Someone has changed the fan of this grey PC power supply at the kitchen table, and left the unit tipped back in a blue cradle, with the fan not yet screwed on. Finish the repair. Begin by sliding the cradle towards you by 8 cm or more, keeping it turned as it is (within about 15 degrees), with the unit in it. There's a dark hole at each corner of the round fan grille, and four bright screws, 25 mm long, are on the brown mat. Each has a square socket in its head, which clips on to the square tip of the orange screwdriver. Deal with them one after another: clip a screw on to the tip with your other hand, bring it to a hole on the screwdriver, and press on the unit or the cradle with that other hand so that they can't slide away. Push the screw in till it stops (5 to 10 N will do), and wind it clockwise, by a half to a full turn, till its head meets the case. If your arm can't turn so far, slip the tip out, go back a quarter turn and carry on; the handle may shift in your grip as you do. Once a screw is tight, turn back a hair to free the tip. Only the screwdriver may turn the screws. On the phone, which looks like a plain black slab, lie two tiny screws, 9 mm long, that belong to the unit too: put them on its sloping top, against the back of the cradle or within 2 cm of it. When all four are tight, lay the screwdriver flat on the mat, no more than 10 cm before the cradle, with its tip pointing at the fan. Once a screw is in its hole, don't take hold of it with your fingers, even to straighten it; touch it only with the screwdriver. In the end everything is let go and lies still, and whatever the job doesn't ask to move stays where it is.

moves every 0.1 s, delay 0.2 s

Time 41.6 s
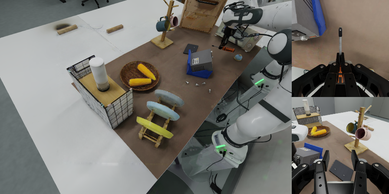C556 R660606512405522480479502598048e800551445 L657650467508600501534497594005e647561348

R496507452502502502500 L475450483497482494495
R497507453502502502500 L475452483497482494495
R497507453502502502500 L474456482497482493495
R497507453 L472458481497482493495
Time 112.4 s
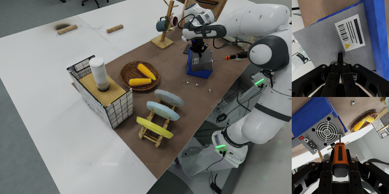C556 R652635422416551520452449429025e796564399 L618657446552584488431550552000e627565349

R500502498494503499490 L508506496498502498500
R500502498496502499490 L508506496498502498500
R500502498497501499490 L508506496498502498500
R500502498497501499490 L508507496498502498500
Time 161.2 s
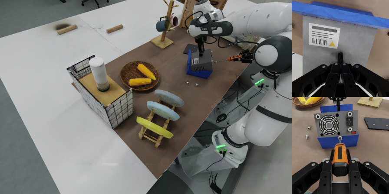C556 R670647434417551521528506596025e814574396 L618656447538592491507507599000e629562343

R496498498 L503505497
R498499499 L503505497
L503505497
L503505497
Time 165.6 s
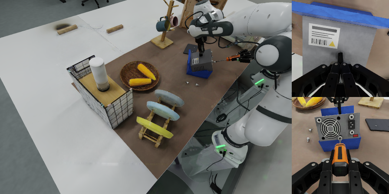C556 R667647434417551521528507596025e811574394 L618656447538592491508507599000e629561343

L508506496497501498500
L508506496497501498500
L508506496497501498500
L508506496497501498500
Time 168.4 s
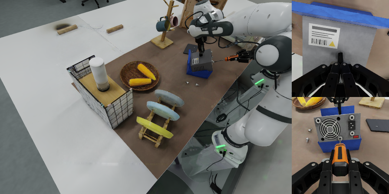C556 R665648434417551521528507596025e809574393 L618656447538592491508507599000e629561343

R499507498 L508506496497501498500
R498507498 L508506496497501498500
R498507498 L508506496497501498500
R498507498 L508506496497501498500
R498507498 L508506496497501498500
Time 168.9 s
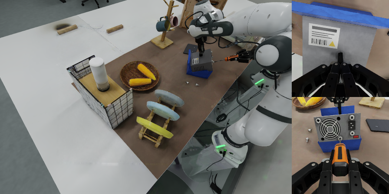C556 R665648434417551521528507596025e809574393 L618656447538592491508507599000e629561343

R498507498 L508506496497501498500
R498507498 L508506496497501498500
R498507498 L508506496497501498500
R498507498 L508506496497501498500
R498507498 L508506496497501498500
R498507498 L508506496497501498500
R498507498 L508506496497501498500
R498507498 L508506496497501498500
R498507498 L508506496497501498500
R498507498 L508506496497501498500
R499506498 L508506496497501498500
R499505498499500501490 L508506496497501498500
R500504499499500502490 L508506496497501498500
R500503499500500503490 L508506496497501498500
R500502499507495502490 L508506496497501498500
R500502499514491500490 L508506496497501498500
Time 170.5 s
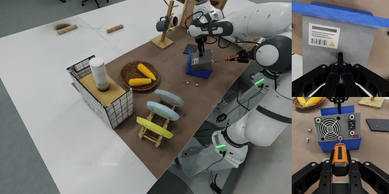C556 R665648434416551521528507596025e809575392 L618656447538592491508507599000e629561343

R499502500519487498490 L508506496497501498500
R499501500522485497490 L508506496497501498500
R499501500523484496490 L508506496497501498500
R499501500523484495490 L508506496497501498500
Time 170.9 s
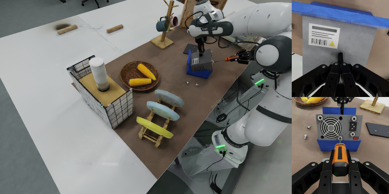C556 R665648434416550521519491598025e811578389 L618656447538592491508507599000e629561343

R499501500524483495490 L508506496497501498500
R499501500524483495490e512526486 L508506496497501498500
R500501501524483495490 L508506496497501498500
R500501501523483495490 L508506496497501498500
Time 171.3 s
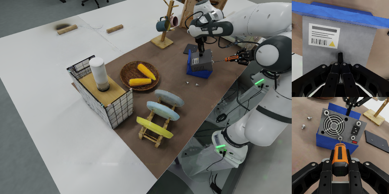C556 R665648434415550520503468595025e813582387 L618656447538592491508507599000e629561343

R500501501524484495490 L508506496497501498500
R501500501524484495490 L508506496497501498500
R500501500517488497490 L508506496497501498500
R500501501510493498490 L508506496497501498500
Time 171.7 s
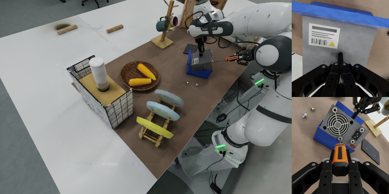C556 R665648434415550518486447583025e815587384 L618656447538592491508507599000e629561343

R499501501505496499490e503511494 L508506496497501498500
R499502501503498500490 L508506496497501498500
R499502501 L508506496497501498500
R499502501e499504497 L508506496497501498500
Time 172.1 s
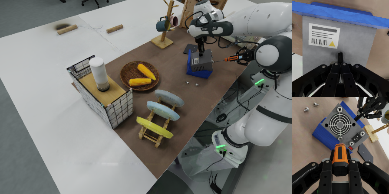C556 R665648434415550518481440578025e816590383 L618656447538592491508507599000e629561343

R499502501e499504497 L508506496497501498500
R499502501 L508506496497501499500
L508506496497501499500
L508506496497501498500
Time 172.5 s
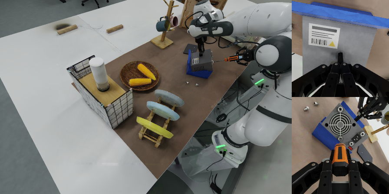C556 R665648434415550518481439577025e816590383 L618656447538592491508507599000e629561343

L508506496497501498500
L508506496497501498500
L508506496497501498500
L508506496497501499500
L508506496497501499500
L508506496497501498500
L508506496497501498500
R499501501493503502490 L508506496497501499500
R498502501487507503490 L508506496497501498500
R498502501481511505490 L508506496497501498500
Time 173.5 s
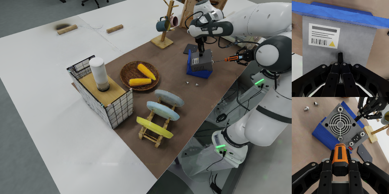C556 R665648434415549518481440578025e816590383 L618656447538592491508507599000e629561343

R498501501478513505490 L508506496497501498500
R497501500476515505490 L508506496497501499500
R497501500475516504490 L508506496497501499500
R497500500475516504490 L508506496497501498500
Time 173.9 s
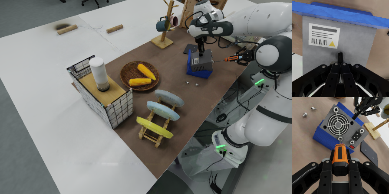C556 R665649434414547518493455589025e815589383 L618656447538592491508507599000e629561343

R497500500474516504490 L508506496497501499500
R497500500474516504490 L508506496497501498500
R497500500474516504490 L508506496497501498500
R497500500474516504490 L508506496497501498500
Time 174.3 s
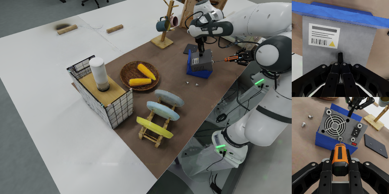C556 R665649434414547519506472596025e814586384 L618656447538592491508507599000e629561343

R497500500474516504490 L508506496497501499500
R497500500474516504490 L508506496497501499500
R497500499474516504490 L508506496497501498500
R497500499475516504490 L508506496497501498500
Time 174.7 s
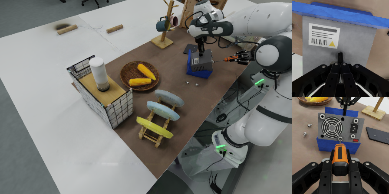C556 R665649435414547520520495598025e812582386 L618656447538592491508507599000e629561343

R497500499475516503490 L508506496497501498500
R497500499475516503490 L508506496497501498500
R497500500474516504490e490488506 L508506496497501499500
R497500500474516504490e491491505 L508506496497501499500
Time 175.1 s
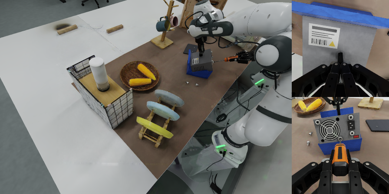C556 R665649434414547522533517593025e810579388 L618656447538592491508507599000e629561343

R497501500474516504490 L508506496497501499500
R497500499476515504490 L508506496497501498500
R497500499476515503490 L508506496497501498500
R497500499475516504490 L508506496497501499500
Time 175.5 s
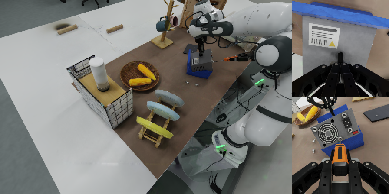C556 R665649435415547523543539581025e809578389 L618656447538592491508507599000e629561343

R497500499474516504490e491490505 L508506496497501498500
R497500499474516504490e491491505 L508506496497501499500
R497500499475515504490 L508506496497501499500
R497500499482511502490 L508506496497501499500
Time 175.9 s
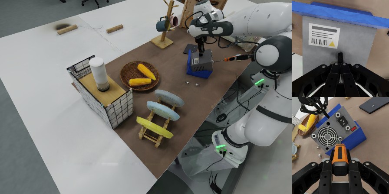C556 R665649434416548524551558564025e808577389 L618656447538592491508507599000e629561343

R497500499488507500490 L508506496497501499500
R497500499493505499490 L508506496497501499500
R497500499494503499490e494493504 L508506496497501498500
R497500499495503499490 L508506496497501498500
